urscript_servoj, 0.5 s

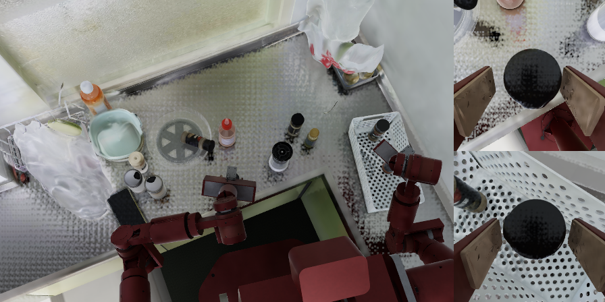R joints 127 -92 -87 -117 -32 129 33, 343 -406 103, 21 -36 -91, -86 -50 0, 54. L joints 28 91 -13 -103 -34 101 -69, 392 85 102, 39 -14 -91, -35 -94 0, 53. Camera 66 167 1497, 29 -6 -96, -22 -98 0
servoj([2.2128, -1.6125, -1.5132, -2.0472, -0.5668, 2.2544, 0.5704]) # right
rq_move(70) # right
servoj([0.4818, 1.5897, -0.2215, -1.8048, -0.6017, 1.7610, -1.2068]) # left
rq_move(72) # left

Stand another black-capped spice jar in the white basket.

servoj([2.3207, -1.7760, -1.6613, -2.0651, -0.5942, 2.3292, 0.3234]) # right
rq_move(40) # right
servoj([0.2842, 1.5231, -0.4945, -1.8190, -0.9919, 1.9636, -0.9574]) # left
rq_move(76) # left
